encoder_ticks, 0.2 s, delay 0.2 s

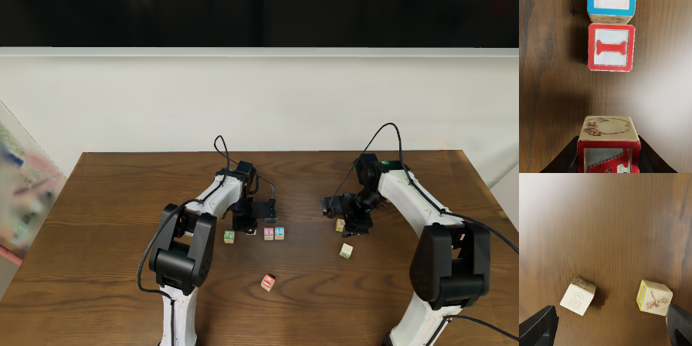R joints 4 106 86 -69 -15 -86, 346 -187 118, 0 25 -97, 100 0 0, 70. L joints -19 118 89 -58 13 69, 371 89 60, 0 -22 -98, -100 -3 1, 30. Camera -56 71 840, 64 -1 -77, -1 -100 1
2089,3257,3026,1262,1878,1067,70,1835,3388,3062,1389,2192,2837,30

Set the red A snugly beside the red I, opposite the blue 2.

2089,3257,3026,1262,1878,1067,70,1833,3393,3069,1392,2208,2851,0
